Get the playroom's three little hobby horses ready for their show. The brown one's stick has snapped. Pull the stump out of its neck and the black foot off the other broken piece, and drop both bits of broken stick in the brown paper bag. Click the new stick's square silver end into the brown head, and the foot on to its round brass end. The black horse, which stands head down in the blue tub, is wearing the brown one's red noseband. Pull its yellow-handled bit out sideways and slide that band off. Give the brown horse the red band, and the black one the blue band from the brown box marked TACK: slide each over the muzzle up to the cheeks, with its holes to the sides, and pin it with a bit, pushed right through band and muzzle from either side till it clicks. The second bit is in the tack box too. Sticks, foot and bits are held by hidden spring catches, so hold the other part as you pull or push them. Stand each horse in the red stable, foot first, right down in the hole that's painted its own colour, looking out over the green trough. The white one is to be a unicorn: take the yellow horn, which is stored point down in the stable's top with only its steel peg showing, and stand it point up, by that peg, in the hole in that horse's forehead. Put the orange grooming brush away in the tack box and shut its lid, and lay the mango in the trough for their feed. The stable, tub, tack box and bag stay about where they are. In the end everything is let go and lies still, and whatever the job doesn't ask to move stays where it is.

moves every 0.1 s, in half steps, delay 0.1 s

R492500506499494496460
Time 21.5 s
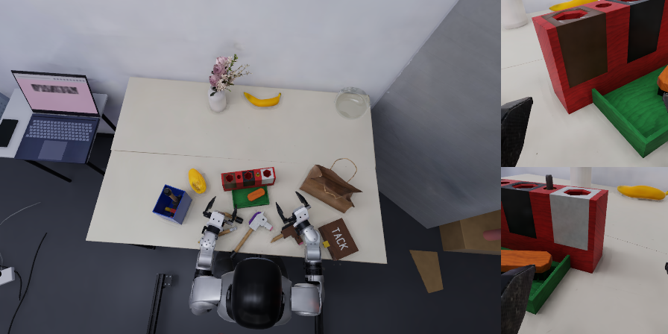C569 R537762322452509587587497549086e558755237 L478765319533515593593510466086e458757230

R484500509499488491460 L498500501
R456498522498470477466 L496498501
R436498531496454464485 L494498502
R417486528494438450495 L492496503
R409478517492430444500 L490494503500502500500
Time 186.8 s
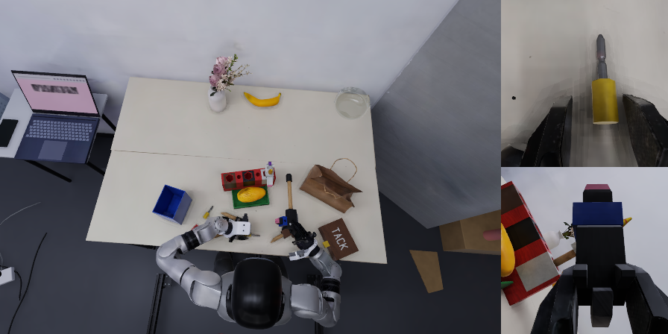C569 R538745295437470571547412504026e567749222 L501780288566575493491498400032e436731266

hold
hold
L502498499502500499467
L502498499500500500467
L500500500500500500482
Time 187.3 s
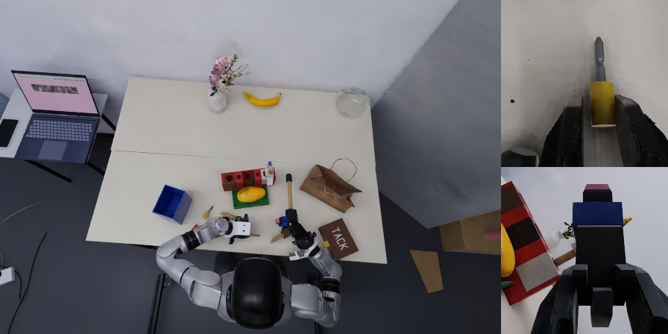C569 R538745295437470571547412504026e567749222 L502780288566575493490499400014e436732266

L497502500500500500486
L498500501499500498486
L498500501500500500486
hold
hold
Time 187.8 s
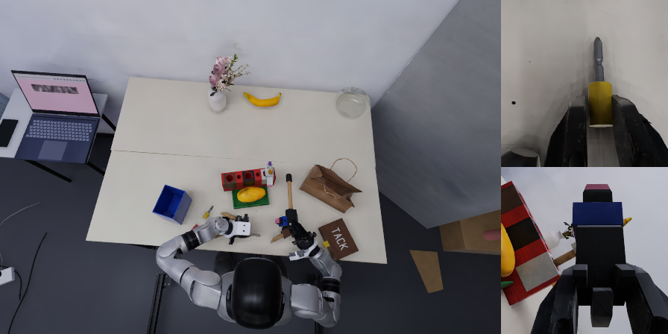C569 R538745295437470571547412504026e567749222 L502780288566575493490498400014e436731266

hold
hold
R499498506500502503490 L500492500
R499496508498502504490 L500484500
R500490517492504513490 L509456509503496490490
R499482523488504521490 L519432516503492480490
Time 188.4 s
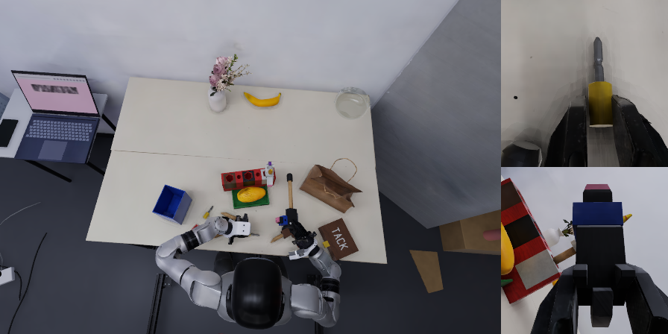C569 R538745296439470573549413505026e566749223 L501778289566575494491499400014e435731266

R501478532481508531490 L536408533509484459490
R503476538477510539490 L552396548512478442490
R502478540476512542490 L564386565518472425490
R502482540475510540490 L568382574519466417490
R497488534480508534490 L557398568518468425490
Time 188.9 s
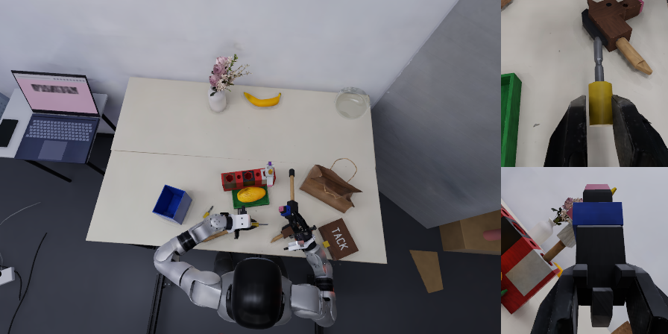C569 R539741304454468583570430512026e564751223 L512759298590542512510507401014e435733264

R496492528483504527490 L545412559516472437490
R494498519490502517490 L526440543512482459490
R492498513493500510490 L516460528508488474490
R492496506 L505480514505494489490
R491496501 L504488505503498493490
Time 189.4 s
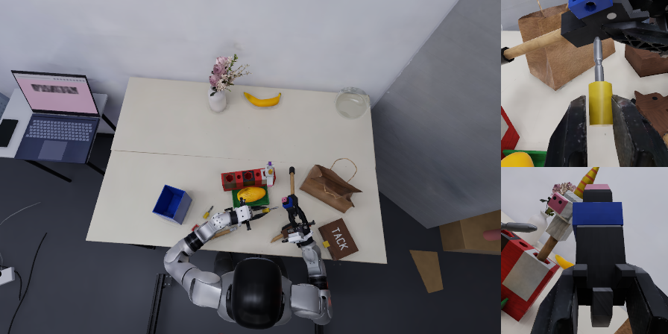C569 R540741309462471588579441515026e562752224 L518747307596513527526509404014e440740263

R492494499 L501494502
R492494499 L501494502
R492494499 L501496502
R492494499 L501496502
R494496499 L500496500
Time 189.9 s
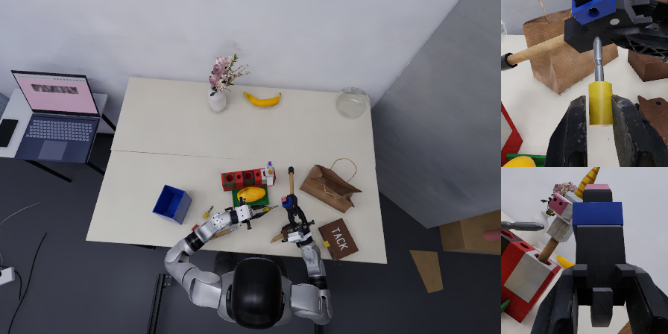C569 R539740309461470587579441515026e562752224 L518747307596512527526509404014e440741263

hold
hold
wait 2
L506494501499502496490
L510490503500504493490
L514486505500504493490
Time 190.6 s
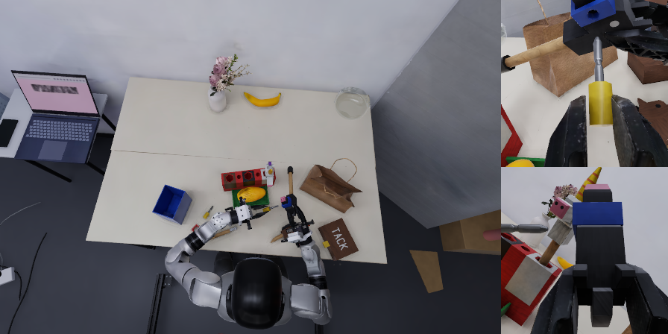C569 R539740309461470587580441515026e562752224 L519746307596510526525508404014e441741264

L515484507
L511490505
L504498502
hold
hold
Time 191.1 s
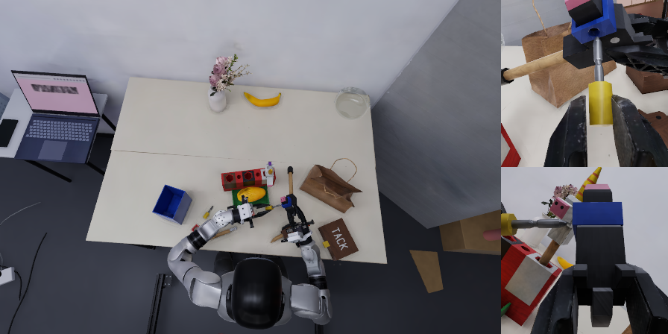C569 R539740309461470587579441515026e562752224 L521744308597507525524509403014e442741265

L504500502497500502490
L505500504
L505498504
L504498499
L507496500
L513492501
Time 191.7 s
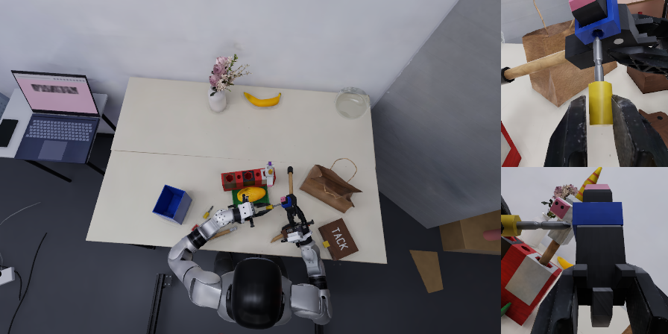C569 R539740309461470587579441515026e562752224 L521744308596509525525508403014e443741266

L514490499
L514490499
L514490499
L514490499
L514490499
